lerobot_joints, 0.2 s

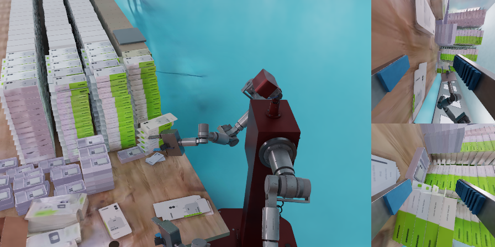R joints 131 -100 -118 -82 -41 72 -44, 546 -225 117, 89 -33 -31, 29 -10 95, 74. L joints -97 -39 106 -95 -119 42 -15, 486 334 100, 56 -78 -28, 16 -23 96, 73. Torso joints 22. Base. Head 0 54. Camera 353 1364 1339, 1 -83 -56, -100 -1 0
{"right_j1.pos": 131.2, "right_j2.pos": -99.6, "right_j3.pos": -117.7, "right_j4.pos": -82.2, "right_j5.pos": -40.9, "right_j6.pos": 72.5, "right_j7.pos": -44.1, "right_grip.pos": 99, "left_j1.pos": -96.7, "left_j2.pos": -39.2, "left_j3.pos": 105.5, "left_j4.pos": -95.1, "left_j5.pos": -118.5, "left_j6.pos": 42.4, "left_j7.pos": -15.2, "left_grip.pos": 99, "t1.pos": 22.5, "forward.pos": 0.0, "left.pos": 0.0, "turn_left.pos": 0.0, "pan.pos": 0.0, "tilt.pos": 54.3}

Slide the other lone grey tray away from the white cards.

{"right_j1.pos": 131.2, "right_j2.pos": -99.6, "right_j3.pos": -117.7, "right_j4.pos": -82.2, "right_j5.pos": -40.9, "right_j6.pos": 72.5, "right_j7.pos": -44.1, "right_grip.pos": 100, "left_j1.pos": -96.7, "left_j2.pos": -39.2, "left_j3.pos": 105.5, "left_j4.pos": -95.1, "left_j5.pos": -118.5, "left_j6.pos": 42.4, "left_j7.pos": -15.2, "left_grip.pos": 100, "t1.pos": 22.5, "forward.pos": 8.0, "left.pos": 5.8, "turn_left.pos": -0.6, "pan.pos": 0.0, "tilt.pos": 54.2}
